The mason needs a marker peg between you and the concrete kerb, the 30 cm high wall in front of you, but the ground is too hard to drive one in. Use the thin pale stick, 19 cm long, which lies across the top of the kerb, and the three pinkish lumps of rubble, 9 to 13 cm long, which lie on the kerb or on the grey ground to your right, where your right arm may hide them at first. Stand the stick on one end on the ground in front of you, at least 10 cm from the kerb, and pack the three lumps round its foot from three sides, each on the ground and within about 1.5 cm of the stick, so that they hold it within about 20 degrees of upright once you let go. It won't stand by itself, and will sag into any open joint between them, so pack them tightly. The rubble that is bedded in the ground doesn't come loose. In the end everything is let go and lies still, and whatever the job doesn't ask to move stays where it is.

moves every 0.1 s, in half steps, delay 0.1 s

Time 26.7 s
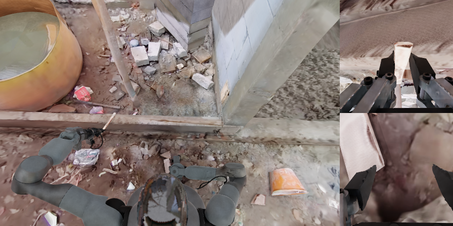C564 R521875303505597523600494502070e599764274 L387814359533582547408517536017e367687263

R566500470505520495505 L570474467482486489490e488494461
R568500467503520495505 L568470471484484488490
R566500466503520495505 L569466473484484490490
R570500467503520495500 L568472467482484489490
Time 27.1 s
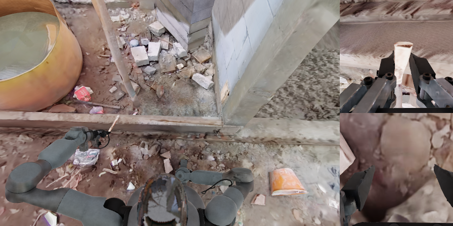C564 R537875298513596526598491485074e607762266 L401808352533586540406528519017e365684256

R566500468504520497500 L568474465482486489490
R568500469503520495500 L564474466482486491490
R566500468503520495500e531492455 L564472468482486491490
R566500470505522495500e529492453 L564472468482486491490
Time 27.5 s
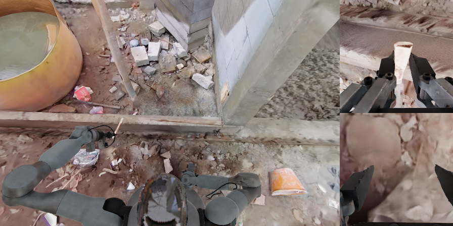C564 R550874293519594527595489470075e614759259 L413803345535588532407536503017e366681254

R568502467503522495500 L564474468483484493490
R568500467503520495500 L564474466483484493490
R568500469506520497500 L566476466482486491490
R566500470506520497500 L566478468480486491490e524462523
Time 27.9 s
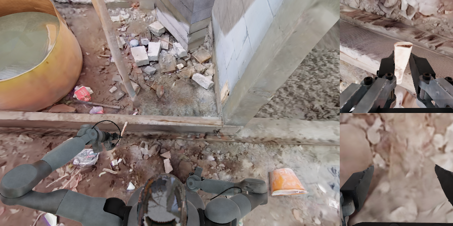C564 R563874288526593527589488457075e619757252 L424799340537589526409541489017e368676255

R566500470503522495505 L566482470480484491490e527462530
R564500472503520495505 L566486472482484491490
R566500470504520497500 L568496467480482489490
R568500467504522497500e522482456 L568498469478482489490
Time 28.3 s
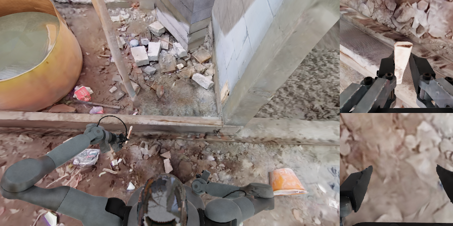C564 R578874282533591526580487442079e624752245 L439796333541589517416545468017e373670261

R568500469505522495500e519484455 L568504471478484491490
R568500471505520495500 L569508475480484491490
R568502471503520495500 L569514473478482491490
R570500471503522495500 L567518476478482491490
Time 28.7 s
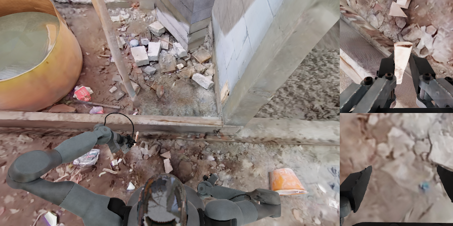C564 R590874277539589524572487431079e627749239 L451797328545589510424544453017e377668268

R570500471505522495500e514482457 L567522478478482489490e515522542
R572500471505520495500e513482453 L565528478478482489490e511532543
R572502469503520495500 L562532482480482491490
R572500471503522495500 L561534487482484491490
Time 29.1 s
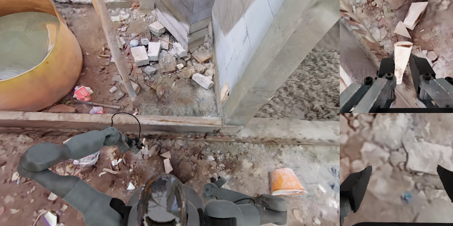C564 R604873272545587520560488421079e630744232 L464802323551586503435541436017e381672277

R573498473505522495505 L561538489482484491490
R572498471505520493505e507484465 L557542491480482491490
R572500471505520493505e506486461 L558542493480482491490
R572500469505522495500 L554546494482484491490e517554542
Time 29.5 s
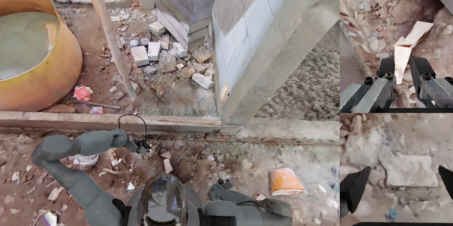C564 R618873267550585516547489412083e632740227 L476810320557582498446535423017e386679287

R574498470505522495500 L554546494483484493490e514560538
R573498473503520493500 L556546493483482493490
R573500473503520493500 L558542495482484491490
R573500473505520495500e501488467 L556546493482484491490
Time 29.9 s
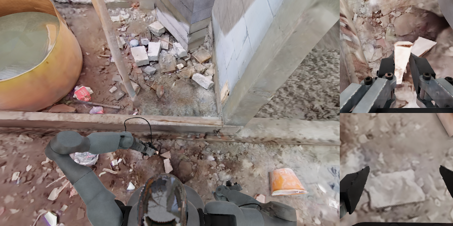C564 R632873262555583511532491406085e633737223 L487819318562578494458527413017e390689295

R575498472505520495500e500488464 L556546495482482491490
R574498466505522495500 L556546493482482491490
R574496470505522493500 L556546495483482493490
R577496472503522493500 L556546495482484491490e519572515
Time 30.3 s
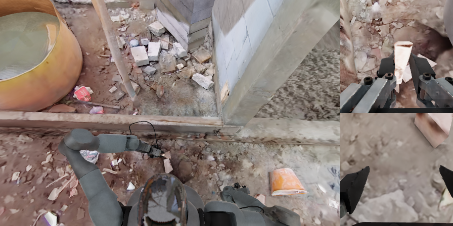C564 R647873256559581504515494401085e634734218 L499829316568573492473515405017e396703302

R575498472505520493505 L558544495482484491490e516576512
R575496474505520493505e498496474 L554546496483482493490
R545498479501512496500e496502474 L536526498491490495490
R540500482502512498500 L526522500493492495490
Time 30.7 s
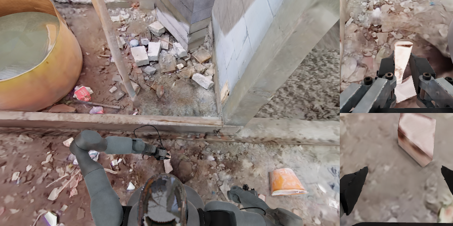C564 R660872252562578499502497400089e634733216 L509837314573568491482506402017e400715304

R537504478502512498500 L531522503491490493490
R546500481503512495500 L532526497489490496490
R528500486502508498500 L520516501493494497490
R522500486502506498500e495506479 L509506503
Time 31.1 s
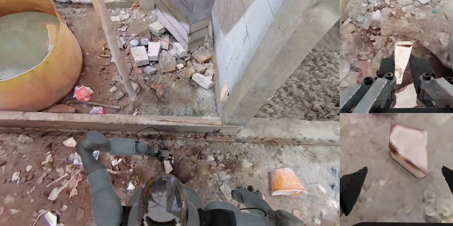C564 R666872249563578496495499400089e634733214 L513841313575565491488501401017e403720305

R521500489502506500500e494508477 L503500506
R520502485500508500500 L505498503
R518500487500506498500 L505498503
R514502488500506498500
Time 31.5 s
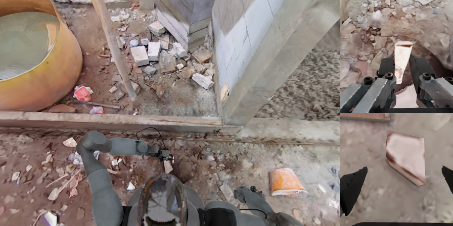C564 R671872248563577494491500400089e633733211 L514841314575565491488500401017e403721305

R513502490
R513502490502504500500e493508481
R513502492502504500500e492510477
R508502487
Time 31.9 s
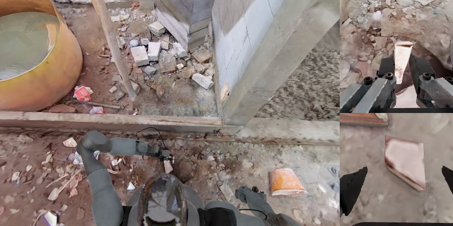C564 R673872247564577493488501401089e632734209 L514841314575565491488500401017e403721305

R503502493
R499502496
R499502496
R499502496
R499502496
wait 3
R510518498 L495518505
R518538497 L489534510
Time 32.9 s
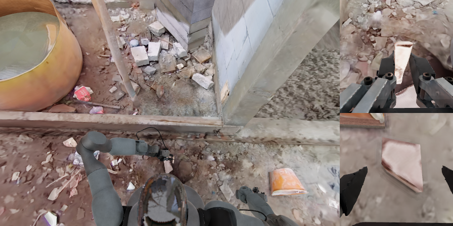C564 R674873246564577493488501401089e631736208 L514842314576565491488500401017e404722305

R526550500 L482550513
R531552501 L480554517
R535546501e468560487 L480548515
R534542499e468556489 L480538513e499528492
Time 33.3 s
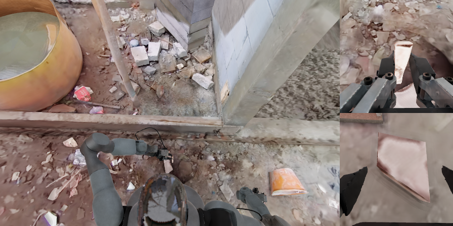C564 R679884246563577493489501401089e627746207 L512851317576564491489500401017e406728305

R533538493 L481528511e495522491
R536534497 L484522513
R534530499 L489510510
R532530497 L495504505
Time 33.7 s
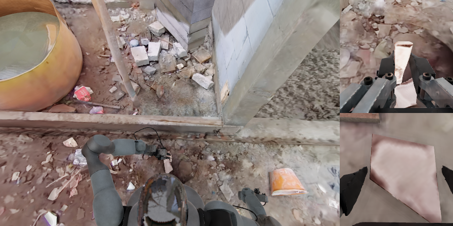C564 R685891245563577493488501401089e622754207 L509856319576565492489500401017e406732304

R522520501
R514508500
R507502505500500500460
R501500506500500500460
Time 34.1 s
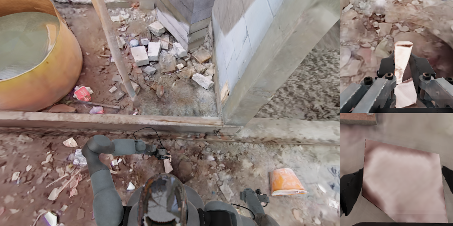C564 R688894244564577492487500401086e620758208 L509856319576565492489500401017e406732304

R499500506502500500460
R500500498500502500460
R500500498500502500460
R500500498500500500460
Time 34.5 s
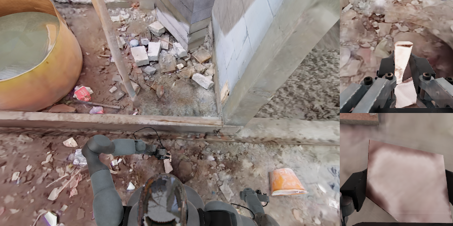C564 R688894245564577493488501401075e621757208 L509856319576565491488500401017e406732304

R500480498
R500464498
R507456505e515470481
R516464514e506484487
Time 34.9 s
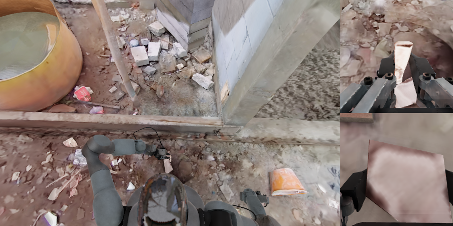C564 R686890243563578492487500401075e622754206 L509856319576565491488500401017e406732304

R512472512
R509472509
R511470508
R514472512
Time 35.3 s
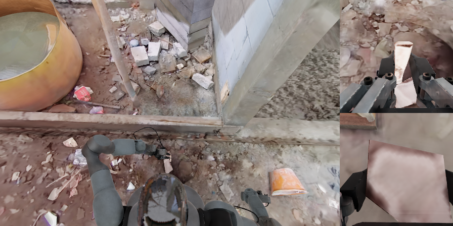C564 R686887243562578492487500401075e623751204 L509856319576565491488500401017e406732304

R512474510
R511474508
R513474508
R512478510
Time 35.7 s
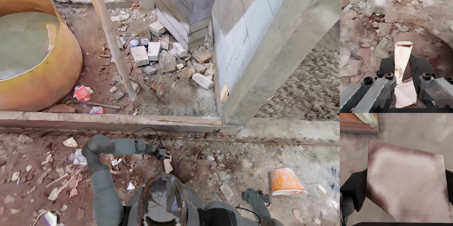C564 R686884243562578492487500401075e625748204 L509856319576565491488500401017e406732304

R512484510
R512488510e497502494
R513490508e497504494
R509492509
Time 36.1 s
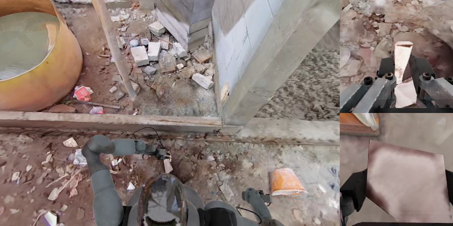C564 R687883244563577492487500401075e625747203 L509856319576565491488500401017e406732304

R507494505
R507494505
R505496505
R503498504
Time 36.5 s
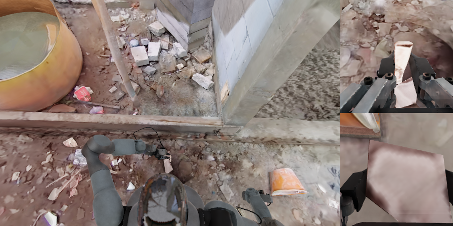C564 R687882244563577492488501401075e625747203 L509856319576565491488500401017e406732304

hold
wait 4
L500504498
L500506498
L500510498
